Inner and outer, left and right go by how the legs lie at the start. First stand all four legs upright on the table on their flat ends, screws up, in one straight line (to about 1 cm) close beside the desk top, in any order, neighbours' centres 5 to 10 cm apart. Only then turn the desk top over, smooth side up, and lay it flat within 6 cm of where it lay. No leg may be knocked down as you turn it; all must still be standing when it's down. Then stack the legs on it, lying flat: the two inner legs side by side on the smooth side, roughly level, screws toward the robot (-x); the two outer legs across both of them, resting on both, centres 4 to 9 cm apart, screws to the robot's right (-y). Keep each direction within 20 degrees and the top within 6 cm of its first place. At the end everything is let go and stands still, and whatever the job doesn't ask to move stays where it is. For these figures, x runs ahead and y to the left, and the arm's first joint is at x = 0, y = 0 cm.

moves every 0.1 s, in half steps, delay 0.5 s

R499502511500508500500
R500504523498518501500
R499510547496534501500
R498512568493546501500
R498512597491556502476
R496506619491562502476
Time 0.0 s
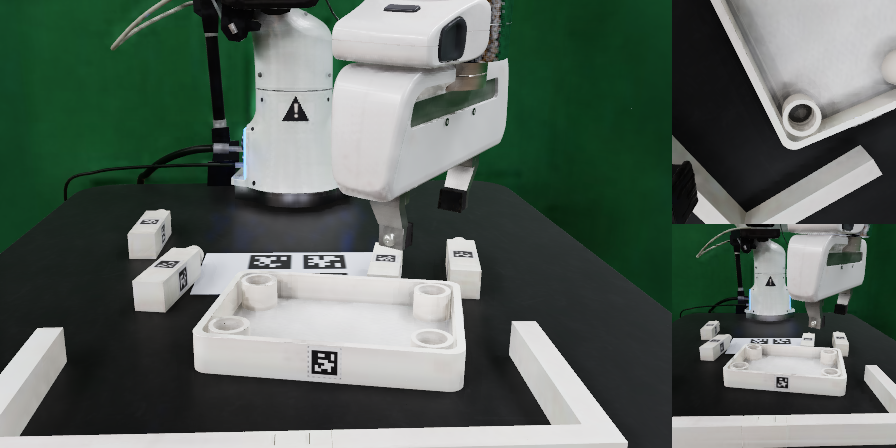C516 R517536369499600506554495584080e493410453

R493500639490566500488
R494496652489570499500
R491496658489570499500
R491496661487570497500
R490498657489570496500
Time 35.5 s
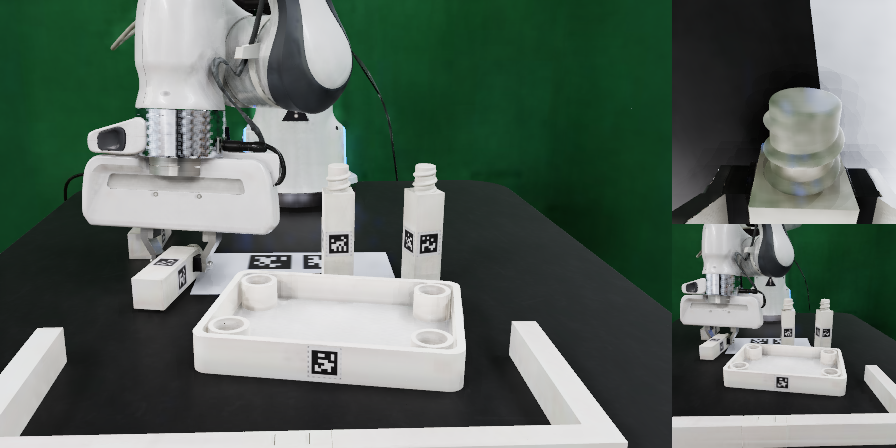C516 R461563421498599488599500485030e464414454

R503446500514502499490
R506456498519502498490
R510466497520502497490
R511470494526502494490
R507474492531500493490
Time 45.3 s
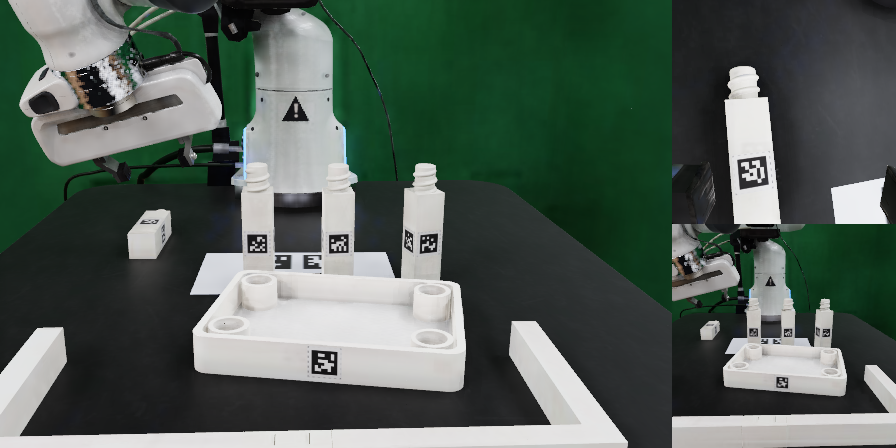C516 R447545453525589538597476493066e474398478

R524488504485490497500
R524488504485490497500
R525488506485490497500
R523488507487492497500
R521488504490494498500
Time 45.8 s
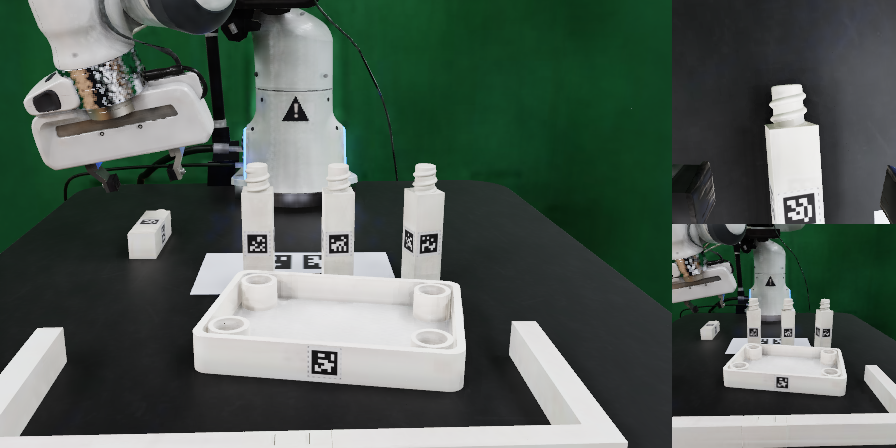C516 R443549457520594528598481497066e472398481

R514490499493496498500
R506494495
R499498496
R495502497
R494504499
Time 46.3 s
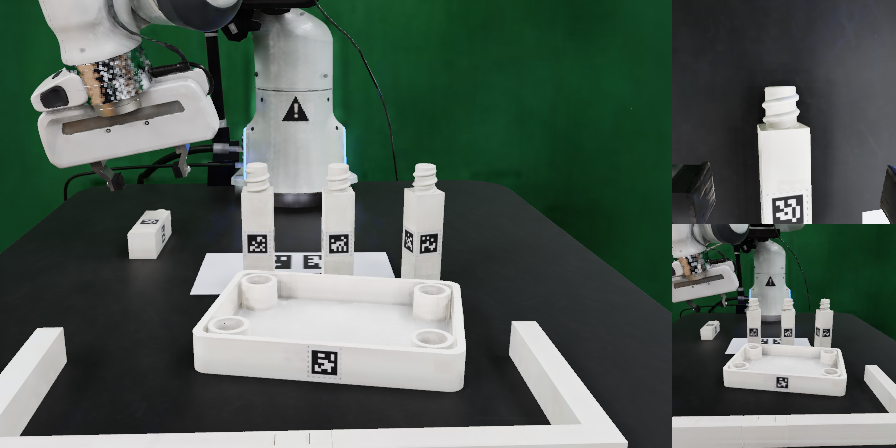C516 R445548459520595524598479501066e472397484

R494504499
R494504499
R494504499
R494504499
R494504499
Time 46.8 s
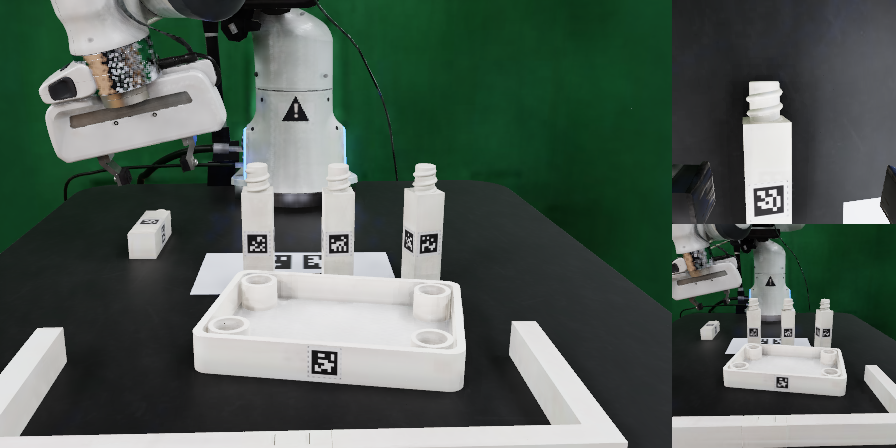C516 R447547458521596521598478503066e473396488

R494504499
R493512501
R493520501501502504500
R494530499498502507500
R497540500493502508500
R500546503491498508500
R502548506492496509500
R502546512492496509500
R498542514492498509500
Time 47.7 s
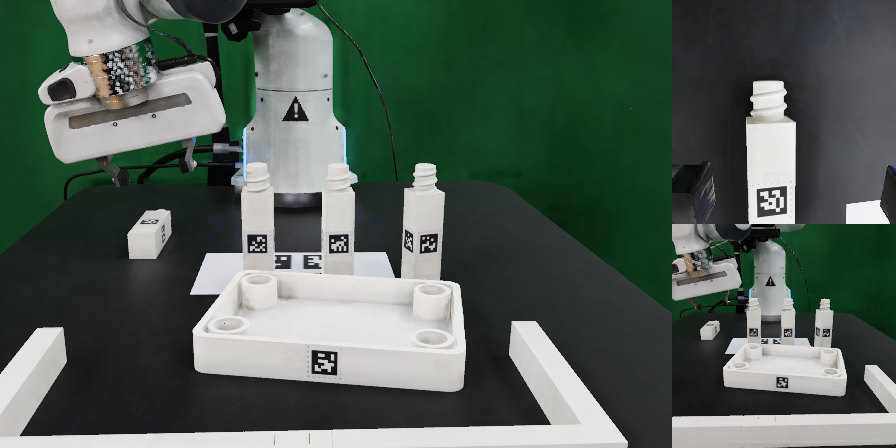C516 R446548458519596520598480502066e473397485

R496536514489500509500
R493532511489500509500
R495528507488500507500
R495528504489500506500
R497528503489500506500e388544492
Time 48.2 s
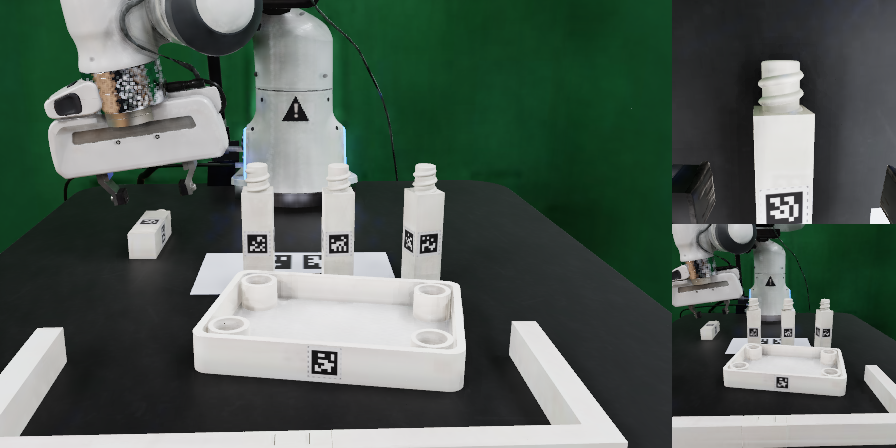C516 R446554456513598514599487504066e472400473

R497528503489500506500e330560534
R498528501490502503500
R501528502488502502500e321576567
R504528499488502502500e345574563
R507526497488500502500
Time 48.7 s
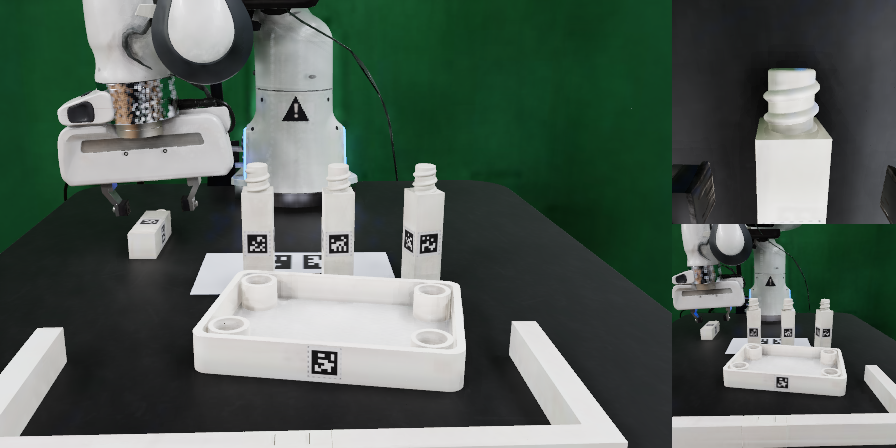C516 R446558457505600506600494505066e461406469

R512522496490500500500
R515514496493502501500
R516504495494502499500e473520514
R512496496e491506508
R507492497
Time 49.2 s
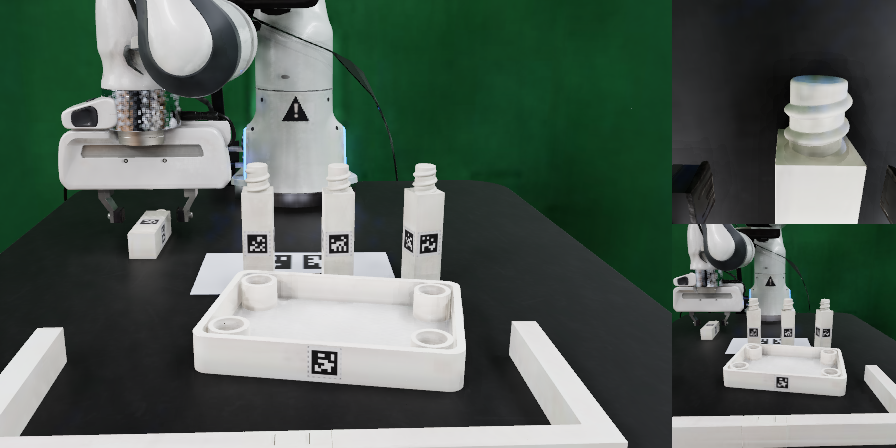C516 R443562458500600500600500505066e440414475

R506492501
R506492501
R505492503
R505492503
R505494506
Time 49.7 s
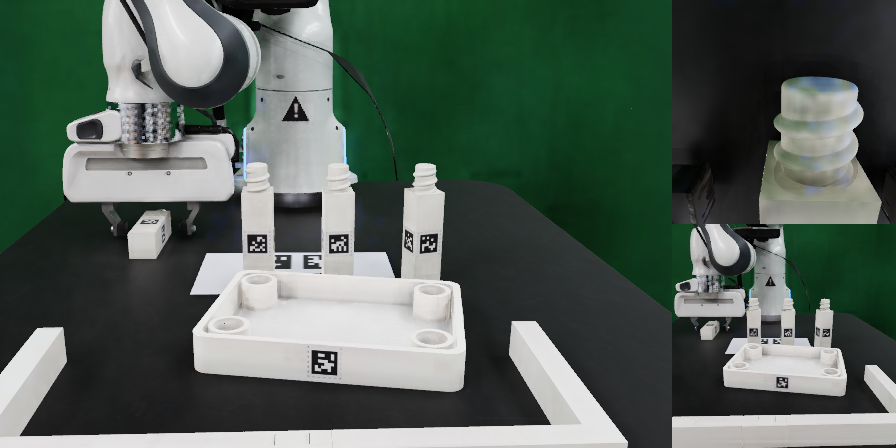C516 R445565457500600498600500505066e430421478

R503496507
R502496506
R500498503
hold
hold
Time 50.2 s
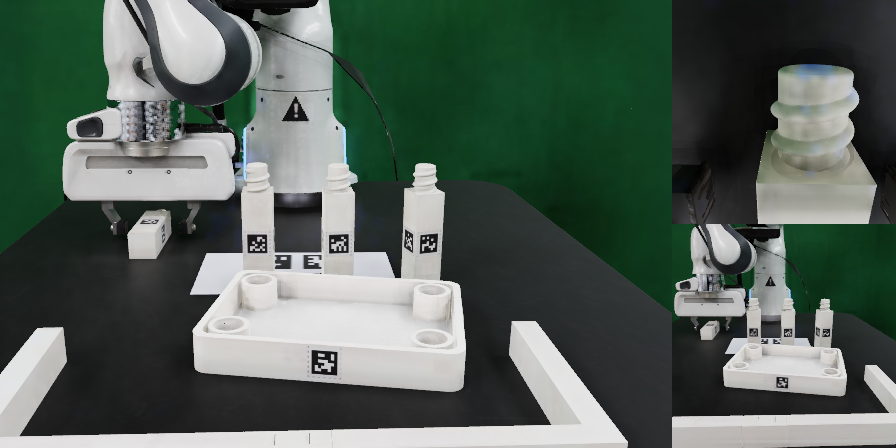C516 R445564457500600497600500505066e430421478

hold
R497498500501500502460
R497498500501500502460
R497498500501500502460
R499498498500500500468
R499498498500500500471
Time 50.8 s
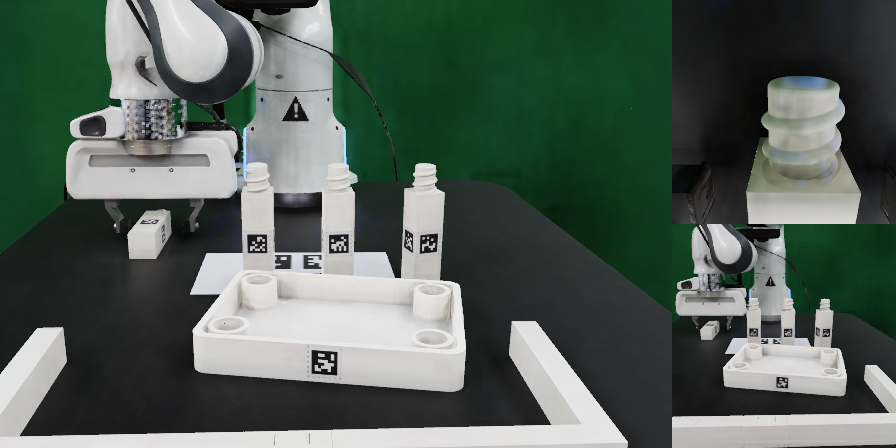C516 R446564458501600497600500505066e430421479

R499498498500500500471
R499498498500500500471
R497492497
R498486494503500497490
R498478491506500495490e584440471
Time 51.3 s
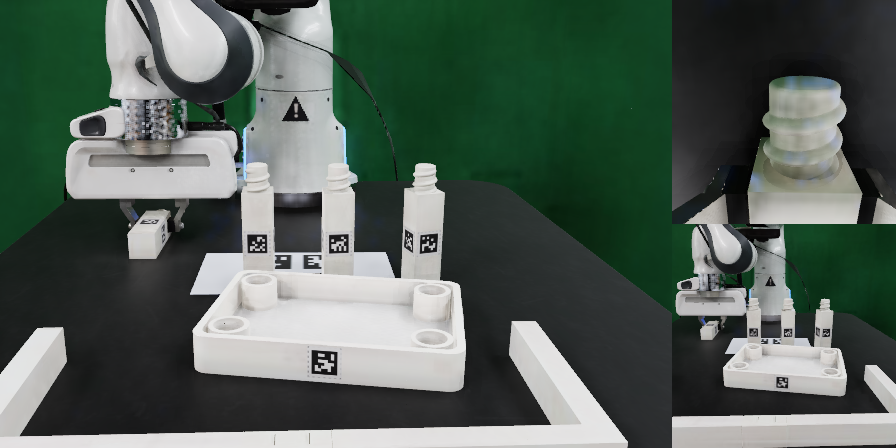C516 R445564458501600497600500505030e430420479

R497470487509500492490
R492464481509498495490
R485460471507496497490
R485462466503496497490
R491466466502496496490e653448477
R496468470504500492490e621460500
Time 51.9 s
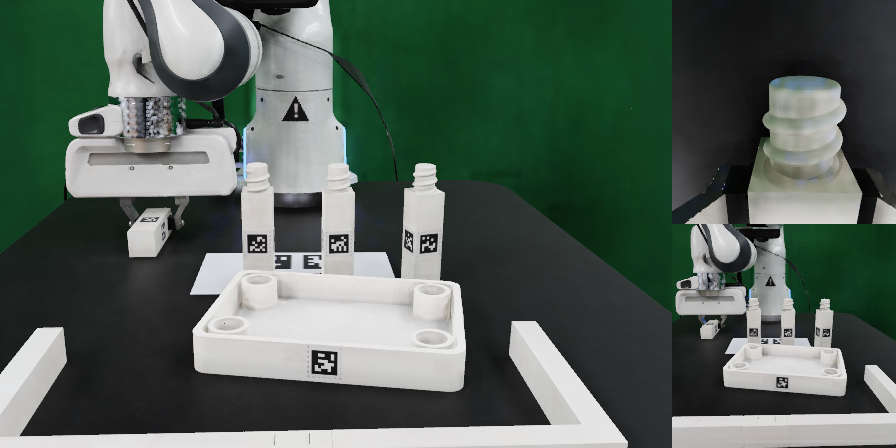C516 R446563458503600500600497503030e438416476

R498470478507498492490
R500472487511500491490
R497472490512500490490
R495472478517500489490
R492470465521500488490
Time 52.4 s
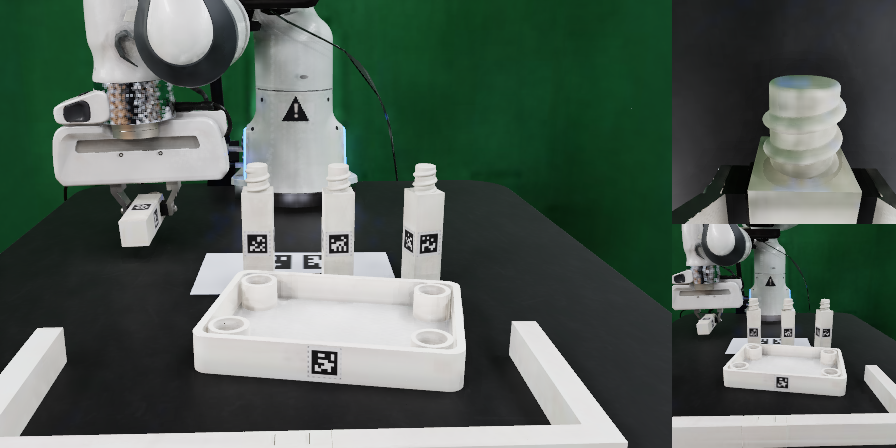C516 R444557453505600504600495504030e463405469

R493468449530500486490
R490466433536502484490
R491464428544502485490
R490464426551502487490
R490468431558502492490
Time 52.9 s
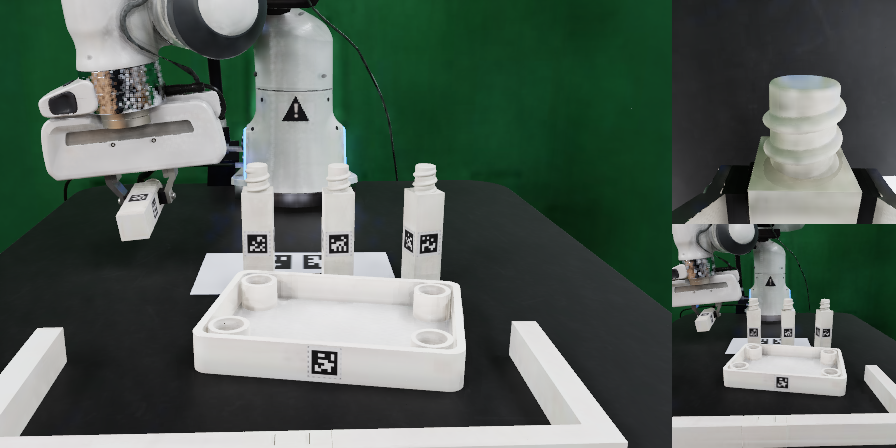C516 R447552449512598514599487504030e474400472

R489476435565500494490
R488488438570498498490
R491498438572498501490
R490508439575496504490
R491514441575496504490
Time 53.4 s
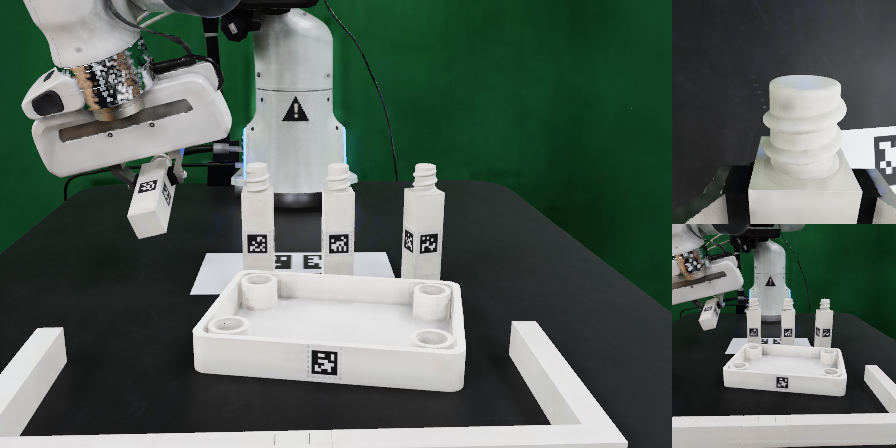C516 R453543438526589538596474496030e477400472

R490520443575494507490
R489524445573494508490
R489530448574494509490
R487534449573494511490
R485540453570494510490
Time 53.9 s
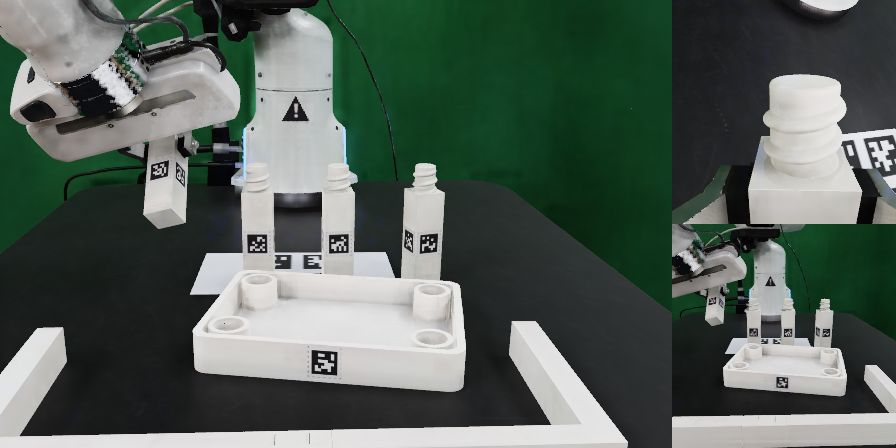C516 R459534430530565570595475483030e481407458

R485546456567492510490
R483550463556494509490
R481550467546494506490
R478546476530496502490
R476540483517498499490
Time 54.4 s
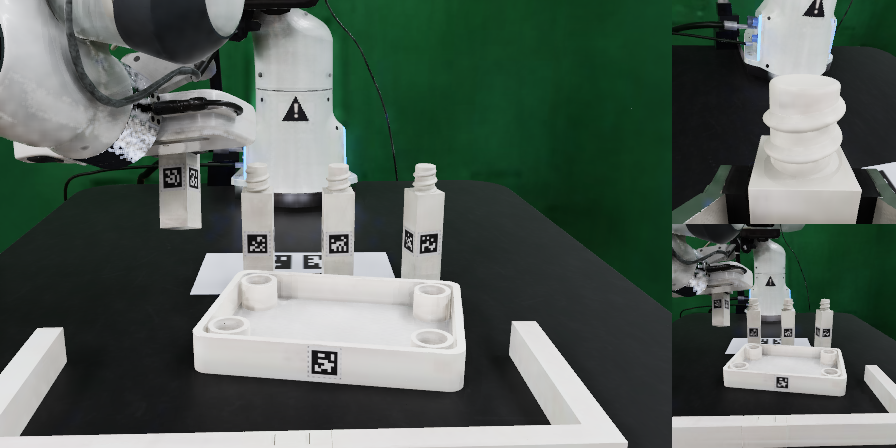C516 R463531423526529592597490476030e485424440

R476534489509500498490
R478528492
R477526493
R478528495
R479528496
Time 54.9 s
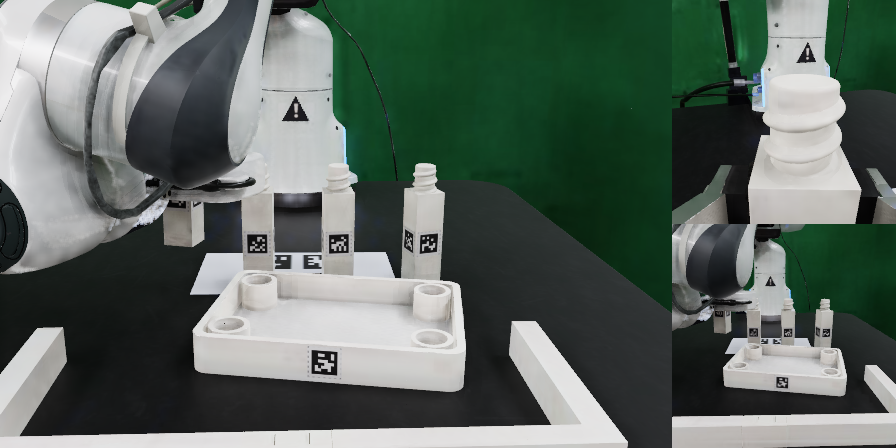C516 R464534419522505598598501478030e486440429

R483526501
R488520502
R494510502
hold
R502494499
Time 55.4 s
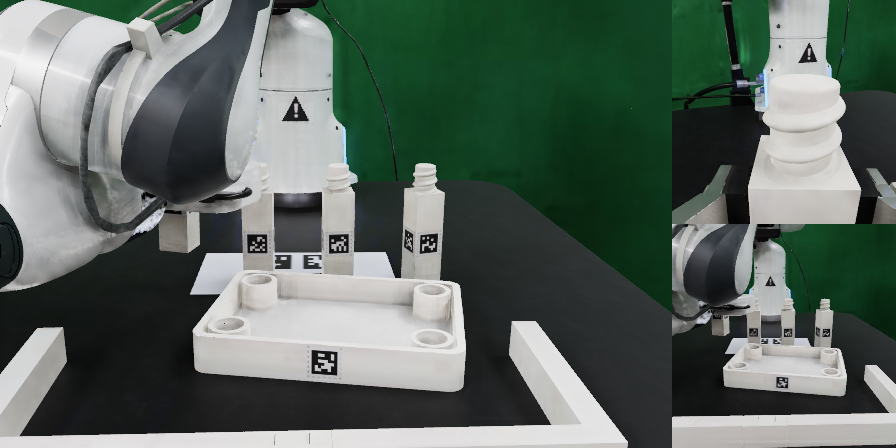C516 R462535418522505598598502478030e486443428

R504490499
R503492500
R504492502
R504492505
R504494505
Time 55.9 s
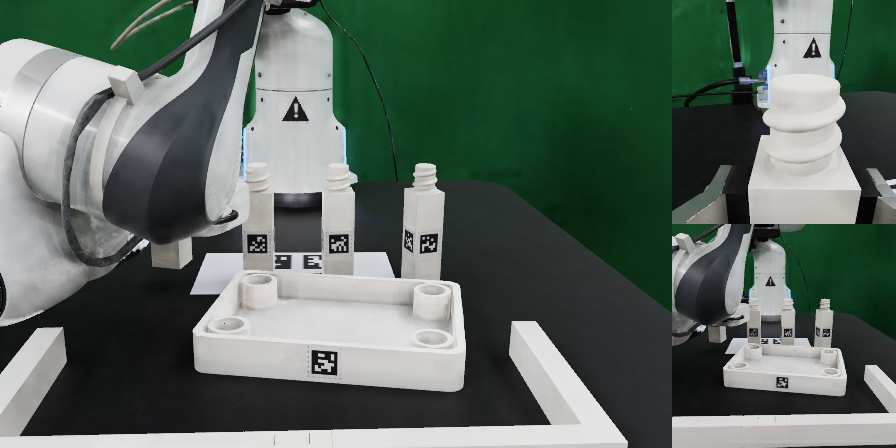C516 R460539418522502597597500478030e485447426

R504494505
R504494505
R502496506
R502496506
R501498507
R501500507
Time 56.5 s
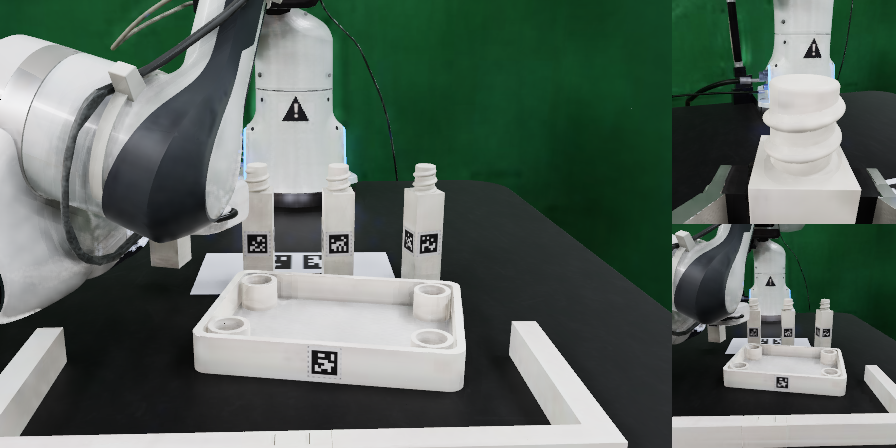C516 R460538417522502598598500478030e485447426

R501502504
hold
R500504500
R500504497
R500504497
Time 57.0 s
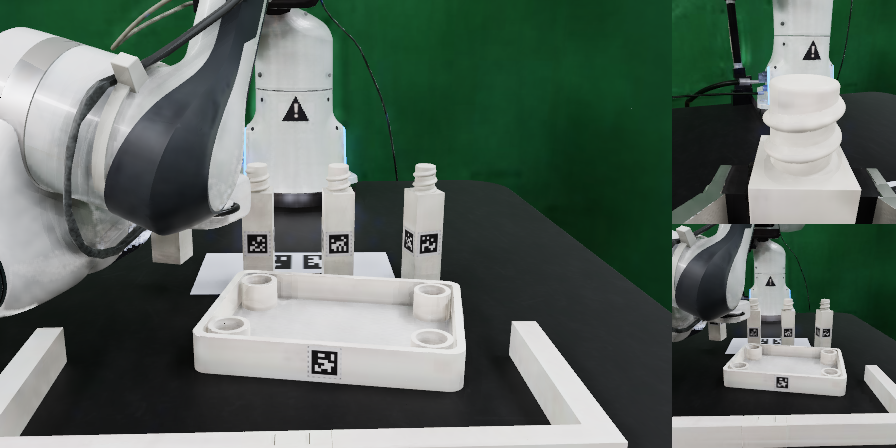C516 R461537418522502597598500478030e485446426

R500504497
hold
hold
hold
hold
R499510498
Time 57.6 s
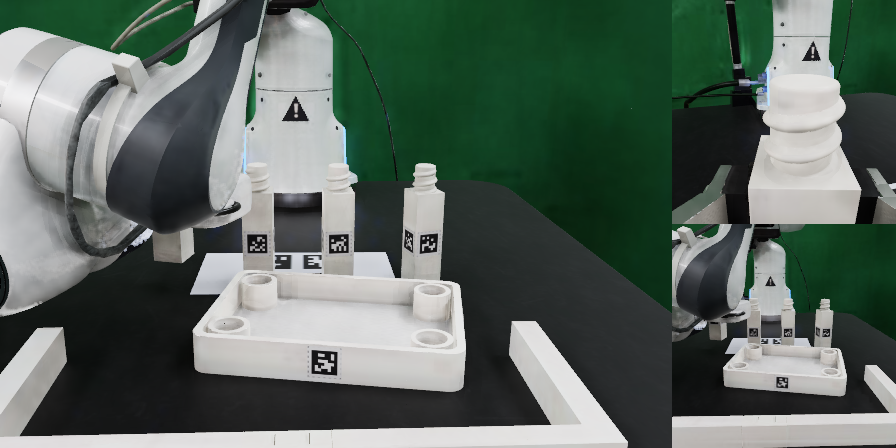C516 R461538418522502598598500478030e485446427

R499520498
R497532497
R497544497
R499550498
R499552498
R502544496
R502534493
R501526489
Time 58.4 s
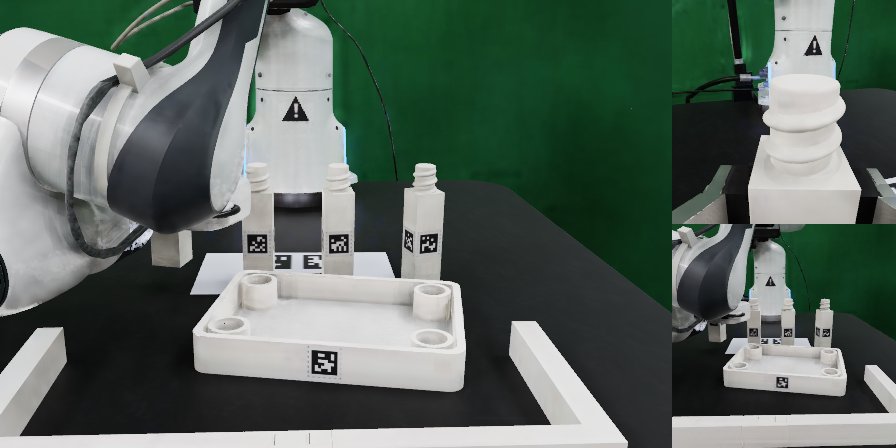C516 R460539418521505598598500479030e485447426

R502522486
R502520486502502499527
R502520486502502499527
R503520487502504499522
R502516490
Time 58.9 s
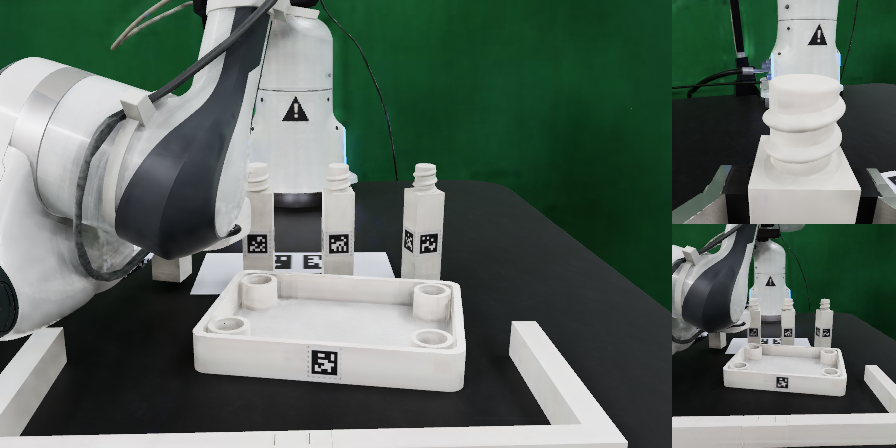C516 R460543419521504598598501479030e485449426

R501510494
hold
R502494499
R501480492
R501468482
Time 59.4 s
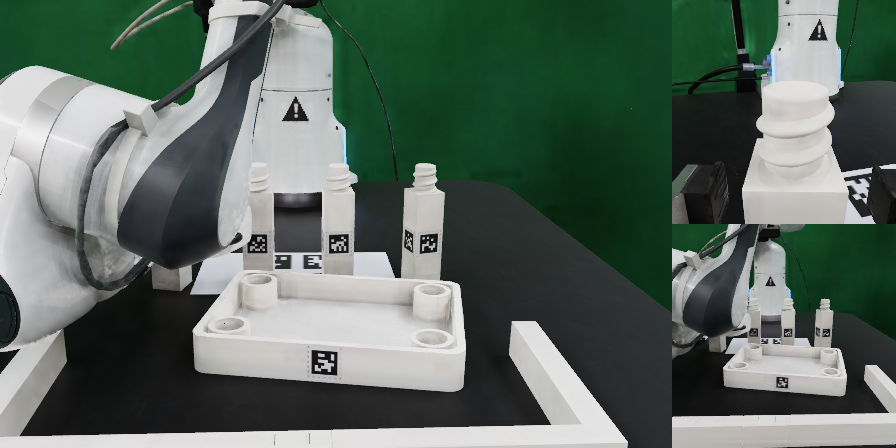C516 R460546418520504598598501480055e485451425

R502458470495498504500
R501450463489496506500
R509452460477494513500
R516452459469494519500
R531464462457490527500
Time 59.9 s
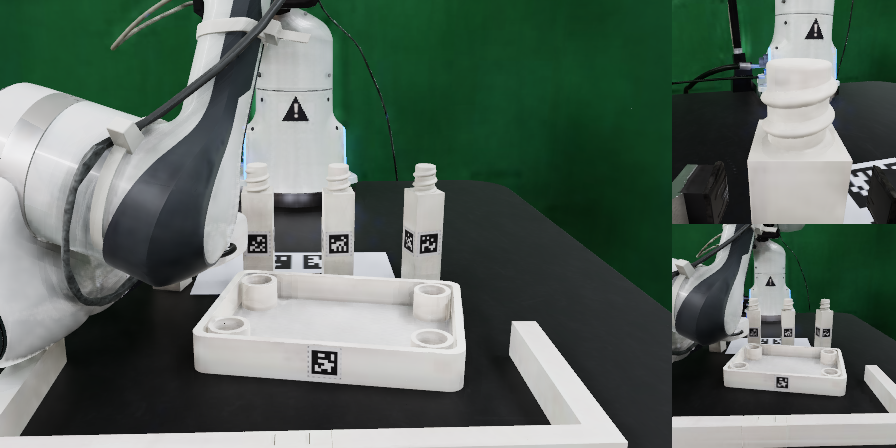C516 R460545417522502597597500478055e484453424

R545478466448488531500
R559488478441486532500
R570492488440486530500
R577494497439488529476
R580494500439488526476
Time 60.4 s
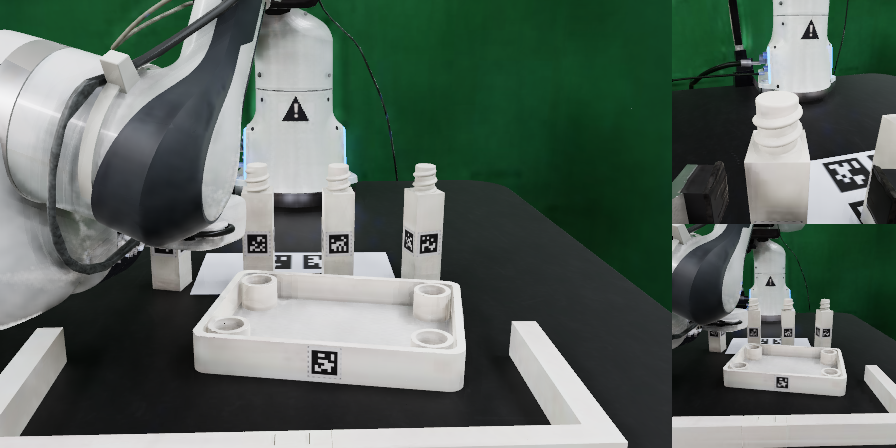C516 R461540408520514597598503479055e486448426

R582496503436488523488
R586496505435488519500
R590496507434490514500
R594496509433490513500
R598496511432490508500
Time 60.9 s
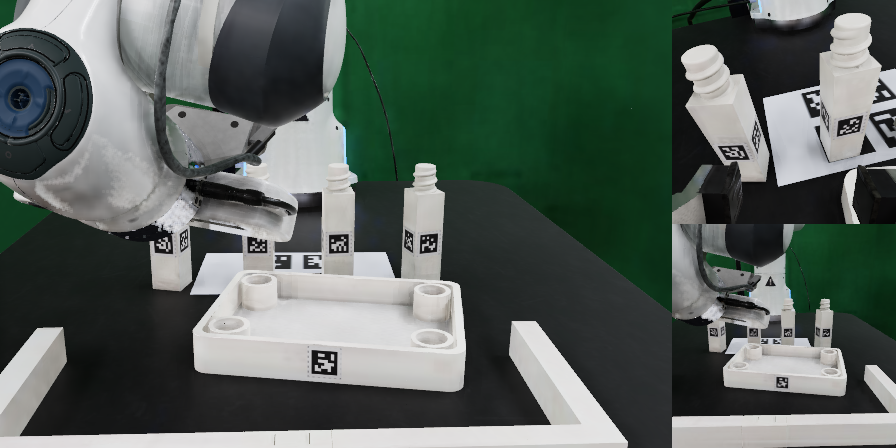C516 R472542398506550586598515485033e495433434

R601496511433488505500
R605496513434488501500
R608496513433488497500
R611498511435488493500
R611498511436488490500
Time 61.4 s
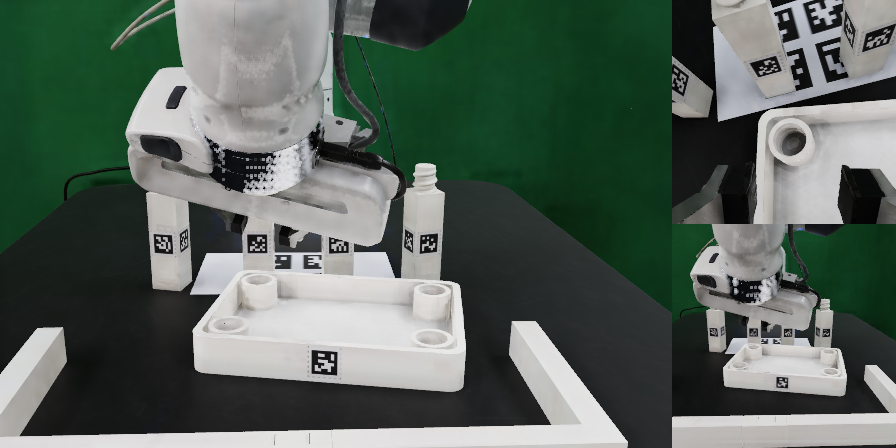C516 R489545392493580560597520484032e503420446

R608496510440490486500
R604496508445490485500
R587492512453492486500
R571490512462492487500
R544490516475494492500
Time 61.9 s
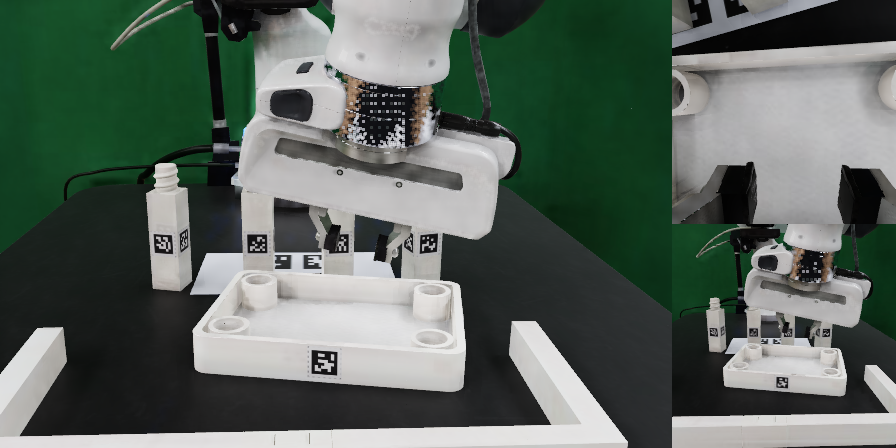C516 R509547387490597521598514483032e508412456

R521490519486494496500
R508490519492496499500
R503490520494496499500
R505490522494496499500
R505490522494496499500
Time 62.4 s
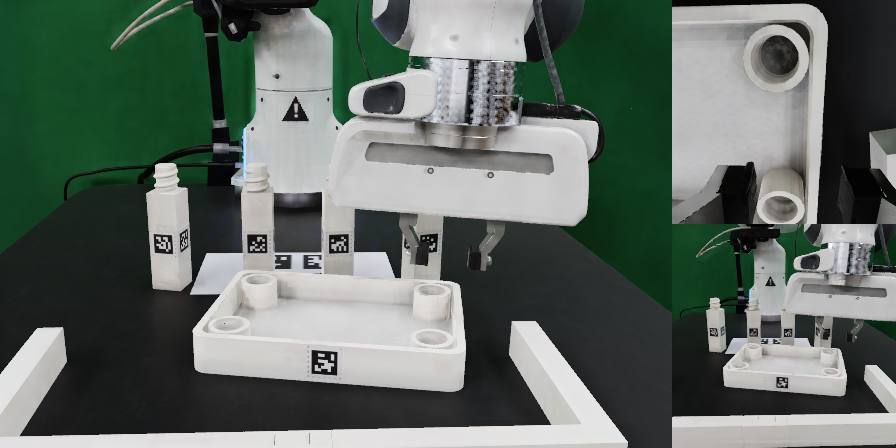C516 R526549384497600493599502484032e512411459

R503490523494496499500
R502488519
R500486513
R497488505
R497490500
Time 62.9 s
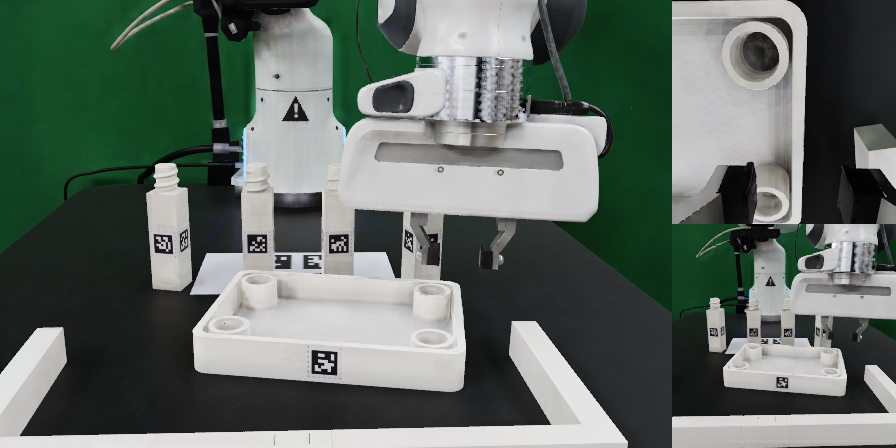C516 R526549384498600491599501485032e513411459

R497496497
hold
R500506497
R502506499
R502506499
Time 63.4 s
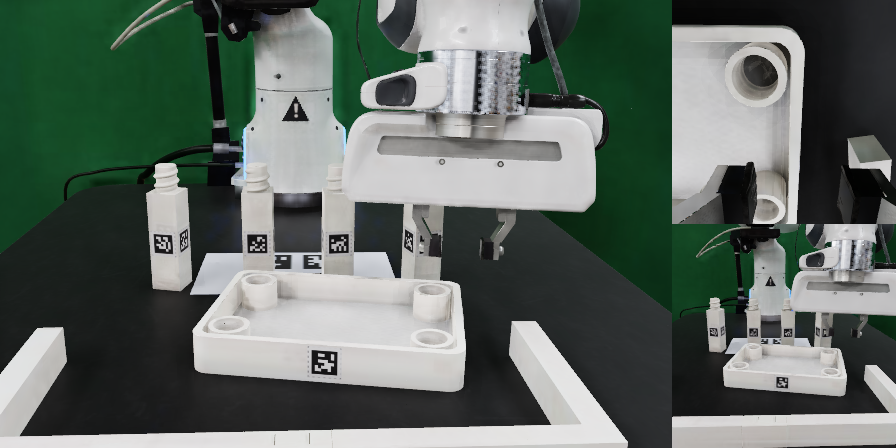C516 R527547387498599489599500486032e513410461

R502506499
R502506499
R502506499
R502506499
R502506499
R502518496
R502530493
R502550490501500502494
R503564485500500500494
R503574475
R502578470
R499572470
R499562470
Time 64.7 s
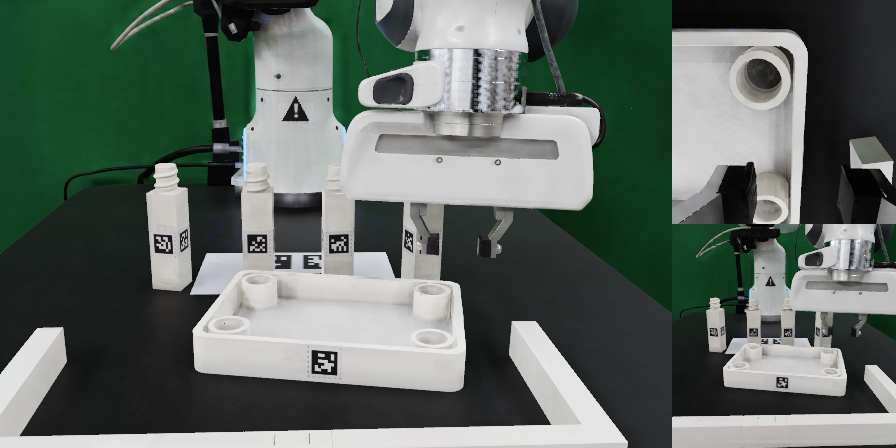C516 R527549388498600491599501486029e513411460

R500500500500500500500
hold
hold
hold
R499498496
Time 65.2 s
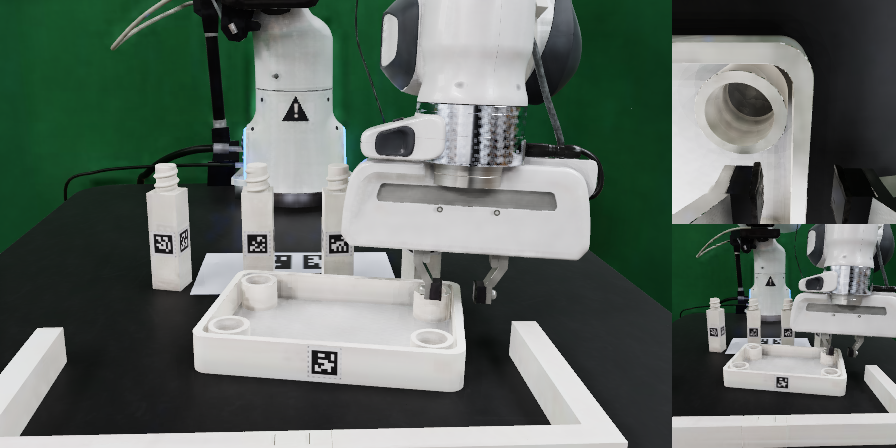C516 R527558388497600491599502486027e516416455

R498496491
R496496485499500498500
R497494480
R494500474
R495504471497500497500
R493514472
R496524475
R499532480
R502536483
R503532485
R505528483
R503520482
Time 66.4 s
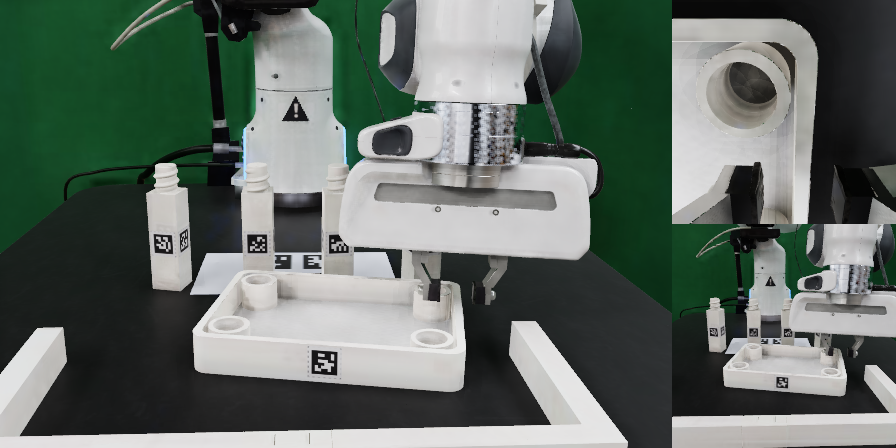C516 R526558386498600491599501485027e515417454

R503512482
R502508483
R502506483
R502506483
R502506483
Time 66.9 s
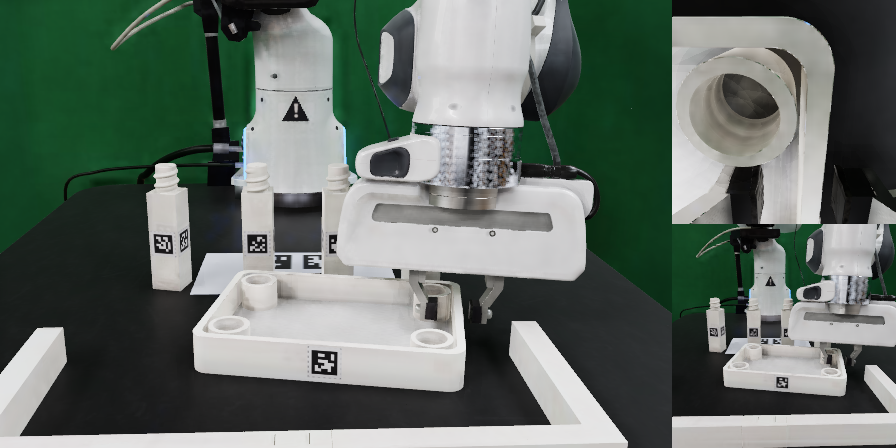C516 R526562386497600492599502485027e516419451

R500506484
R500506490
R501504494
hold
hold
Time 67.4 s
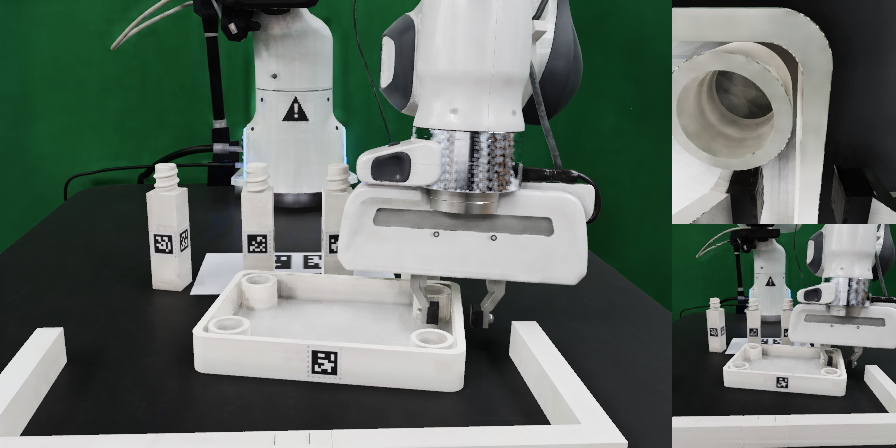C516 R526562385498600491599501486027e516420450

hold
hold
hold
hold
R500498503500500500473
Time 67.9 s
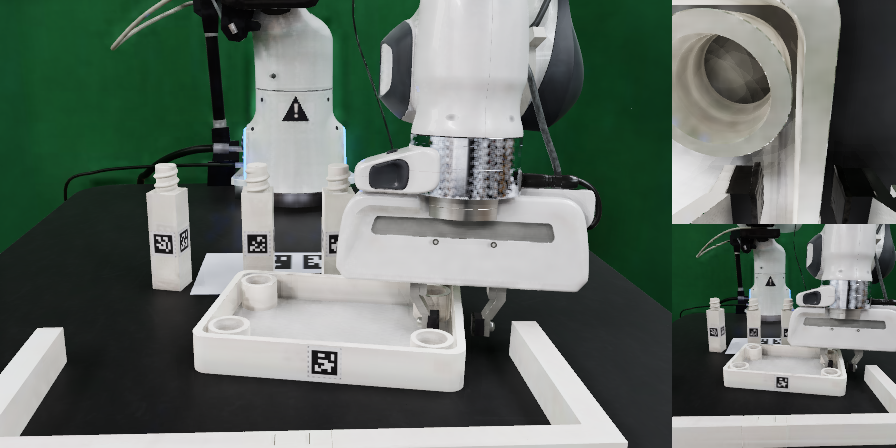C516 R526563384499599490599500486027e516421449

R500498503500500500473
R500498503500500500488
R500498503500502500495
R500498503500502500494
R500498503500502500494
R496486501501500502494
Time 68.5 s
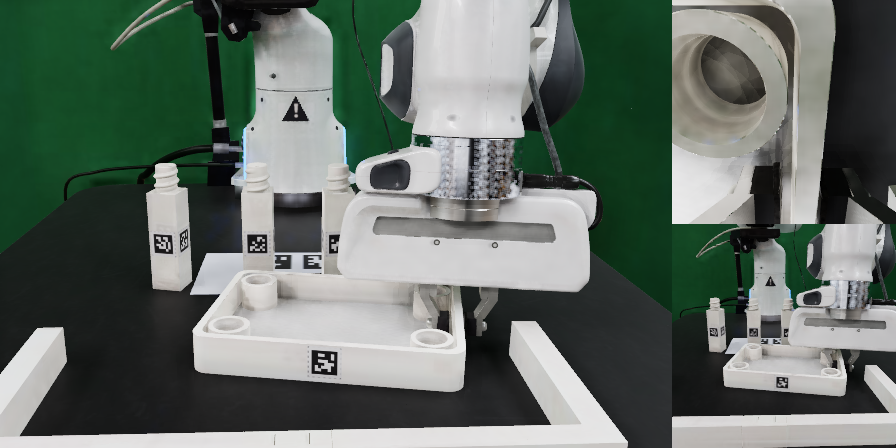C516 R526563384499599490599500486006e516421449

R494472499504500502494
R493454501511498501494
R490438503520496502494
R492426506532492502494
R495420509542486505494
R494422515549484504494
R493426516553482506494
R489434519556482506494
R487442518557482508494
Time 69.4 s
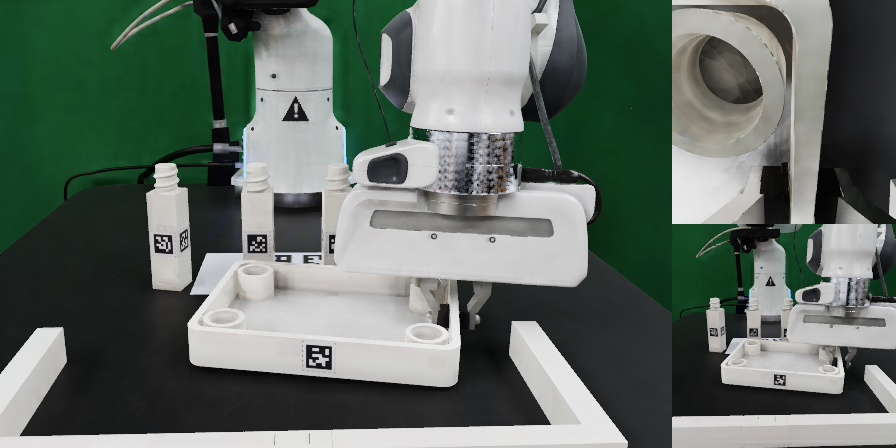C516 R525560384498600498599501486006e515419451

R481446518559482506494
R480452516561484505494
R478462515562484507494
R479472512563486508494
R480482511566486509494
